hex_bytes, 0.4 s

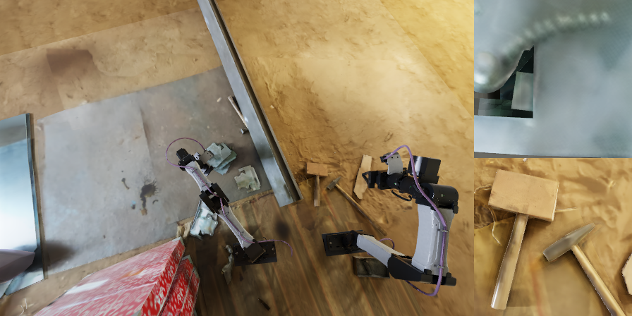R 563 786 179, -4 89 45, 100 0 10, 90. L -180 1166 333, 38 87 32, 72 -6 -69, 88. Camera 1204, 0 95 30, 100 0 0

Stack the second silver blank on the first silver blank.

800800800800800800000806802873800800800000
